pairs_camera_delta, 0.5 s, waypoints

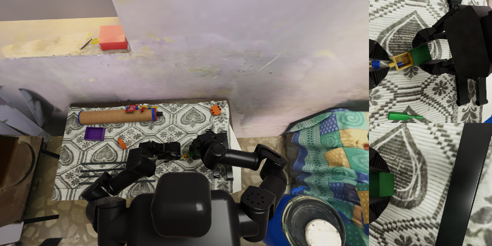R 49 176 1137, -25 43 87, 35 88 -33, 34. L -38 183 1097, 54 30 78, -1 94 -35, 8. Camera 1153, -1 -35 -94

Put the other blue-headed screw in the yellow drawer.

R: position x=+0 y=+0 z=+0 rotation rx=+0.0 ry=-0.1 rz=+0.0 grip=-15 | L: position x=+43 y=-11 z=+1 rotation rx=+0.2 ry=-4.7 rz=-16.5 grip=-8
